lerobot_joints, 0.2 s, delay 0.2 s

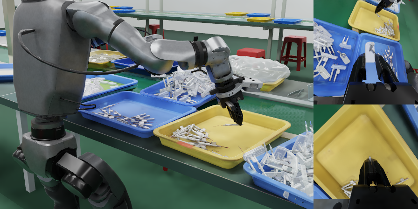R joints -29 -57 -12 38 80 67 -34, 269 -409 48, 31 -25 -92, -66 -75 -1, 3. L joints -68 17 -35 17 -15 58 -60, 305 -84 126, -6 -77 -63, -97 -12 23, 20. Camera -565 -816 395, 73 61 -32, 64 -77 0
{"right_j1.pos": -29.4, "right_j2.pos": -56.8, "right_j3.pos": -12.2, "right_j4.pos": 37.7, "right_j5.pos": 80.3, "right_j6.pos": 67.0, "right_j7.pos": -34.1, "right_grip.pos": 4, "left_j1.pos": -67.8, "left_j2.pos": 17.3, "left_j3.pos": -35.4, "left_j4.pos": 17.3, "left_j5.pos": -15.2, "left_j6.pos": 58.0, "left_j7.pos": -59.6, "left_grip.pos": 25}

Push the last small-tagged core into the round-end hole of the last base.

{"right_j1.pos": -13.4, "right_j2.pos": -56.1, "right_j3.pos": -24.4, "right_j4.pos": 7.2, "right_j5.pos": 85.7, "right_j6.pos": 61.0, "right_j7.pos": -21.6, "right_grip.pos": 0, "left_j1.pos": -67.8, "left_j2.pos": 17.3, "left_j3.pos": -35.4, "left_j4.pos": 17.3, "left_j5.pos": -15.2, "left_j6.pos": 58.0, "left_j7.pos": -59.6, "left_grip.pos": 0}
